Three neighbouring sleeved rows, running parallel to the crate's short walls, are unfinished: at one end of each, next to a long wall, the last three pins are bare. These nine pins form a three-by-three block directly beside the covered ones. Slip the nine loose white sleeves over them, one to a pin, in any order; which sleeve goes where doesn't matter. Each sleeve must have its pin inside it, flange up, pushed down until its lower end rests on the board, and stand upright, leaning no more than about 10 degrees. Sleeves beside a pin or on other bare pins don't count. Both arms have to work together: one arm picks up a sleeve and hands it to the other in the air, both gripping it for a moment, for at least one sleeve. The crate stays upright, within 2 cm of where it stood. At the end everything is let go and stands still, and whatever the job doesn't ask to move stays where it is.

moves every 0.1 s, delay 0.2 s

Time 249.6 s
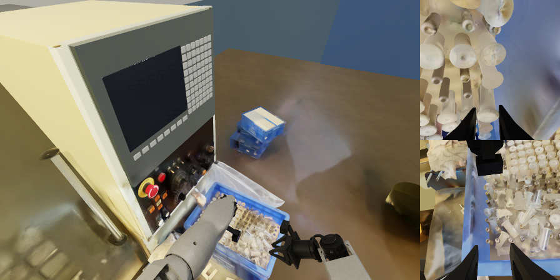C541 R555707333427564526552526581030e589657212 L499733358470595492455479413025e471640273 E500540

L499502498
L499501499
hold
L507488497
L515476495
L524477493501502493506
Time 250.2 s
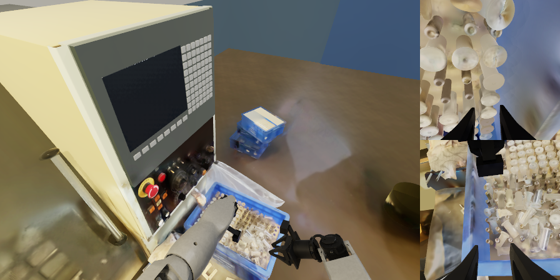C541 R555707333427564526552526581030e589657212 L499733358470595492455479413024e471641272 E500540

L527484493502503486506
L528491490501503483500
L524495491500503484500
L526496495500504483495e492504492
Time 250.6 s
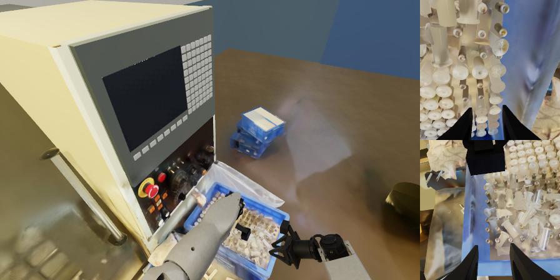C541 R555707333427564526552526581030e589657212 L510724356482598495450486414029e468643268 E500540

L530495498501504483495e495502494
L529494501502503484492
L528495502502503485495
L519498499500502490500
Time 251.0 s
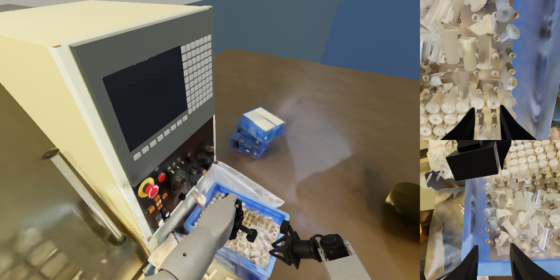C541 R555707333427564526552526581030e589657212 L521724354506600496444499417023e466645264 E500540

L517501498500502491500
L518502500500502491500
L517503500500502491500
L512503501500501493500
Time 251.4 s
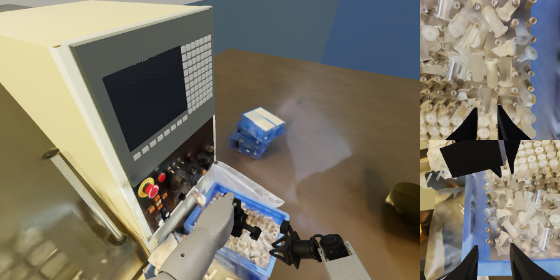C541 R555707333427564526552526581030e589657212 L529723355521598497442510419019e467646263 E500540

L508501501500500496500
L504503500
L503505500
L503506501
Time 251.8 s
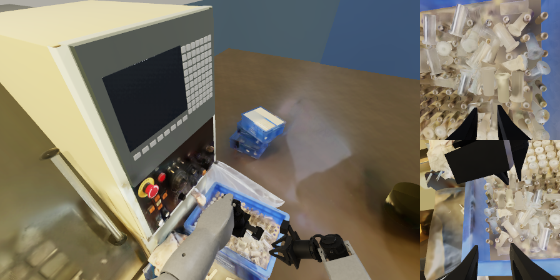C541 R555707333427564526552526581030e589657212 L533724355529596497442515420019e468646263 E500540

L502506502
L502506503
L502502503
L502499503
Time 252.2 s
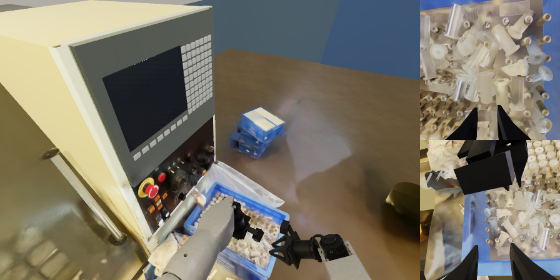C541 R555707333427564526552526581030e589657212 L533727354529596497443515419019e470646263 E500540

L501498502e497497504
L501497502
L499497503
L497498503
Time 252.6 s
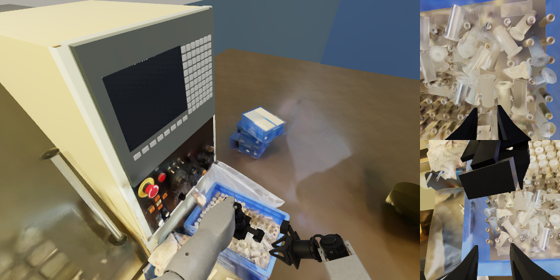C541 R555707333427564526552526581030e589657212 L535728354529596496442515420019e470645264 E500540

L498498502
hold
hold
hold
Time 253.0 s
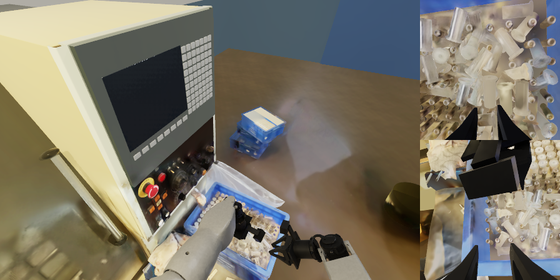C541 R555707333427564526552526581030e589657212 L535728355530595497442515420019e470645265 E500540

hold
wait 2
L502506501
L502512501
L502514501
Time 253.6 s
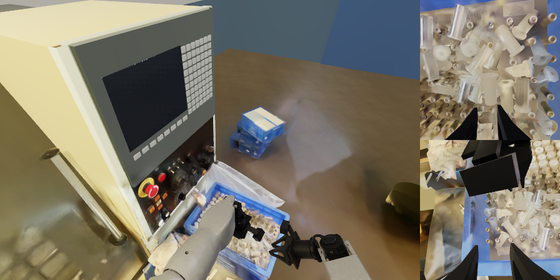C541 R555707333427564526552526581030e589657212 L534728355529596497443515420019e470645265 E500540

L505510500
L507506500
L506504501
L503506500
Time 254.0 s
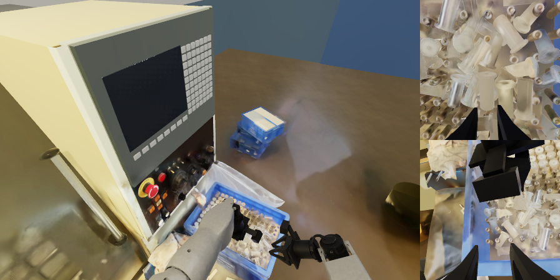C541 R555707333427564526552526581030e589657212 L533733356529596497443515419019e472644266 E500540

L502507500
L502507499
L503503499
L503500499e498497504
